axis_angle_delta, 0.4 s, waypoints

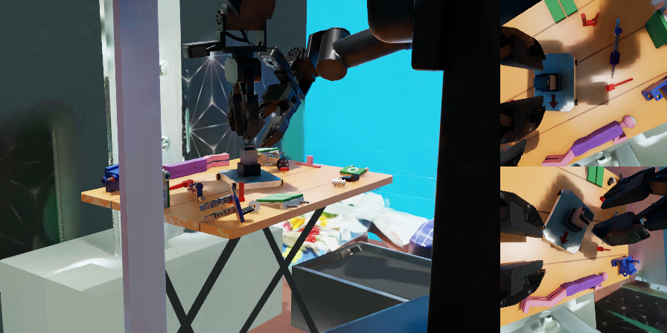R 487 -64 71, -13 70 -70, 98 18 0, 37. L 405 33 111, 0 -2 -100, 97 -26 0, 42. Camera -696 858 311, 78 -60 -20, -61 -79 0

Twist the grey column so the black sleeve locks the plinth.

right position: 0.0 0.0 0.0; gripper: 3.8
left position: -0.3 -0.3 -3.8; rotation: 0.74 0.36 0.57 1.1; gripper: 4.3
